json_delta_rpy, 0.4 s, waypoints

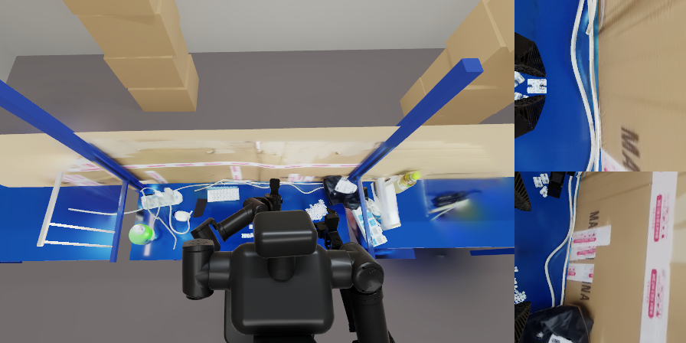R 263 -221 183, 80 13 -59, 15 -99 -1, 95. L 375 -27 16, 47 -3 -88, -7 -100 -1, 23. Camera 15 55 1390, 34 0 -94, -2 -100 -1

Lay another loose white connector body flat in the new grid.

{"left": {"position": {"x": -1.9, "y": 3.6, "z": 20.7}, "rotation": {"roll": -0.3, "pitch": 0.1, "yaw": 0.0}, "grip": 0.10}}
